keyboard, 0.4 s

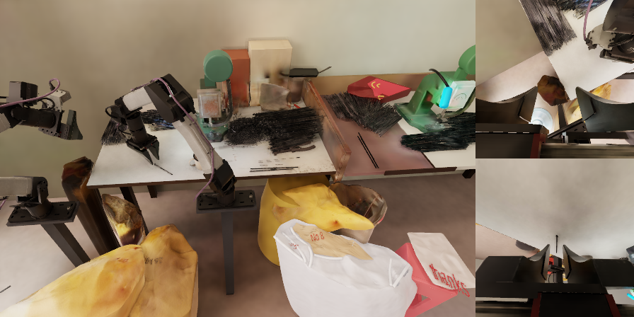R -339 783 837, 8 100 -5, 59 -1 81, 29. L -610 642 826, 29 66 70, 92 0 -39, 87. Camera 818, 0 68 73, 100 0 0

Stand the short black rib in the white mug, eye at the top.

R> d3 f13 s1 x1 L> x1
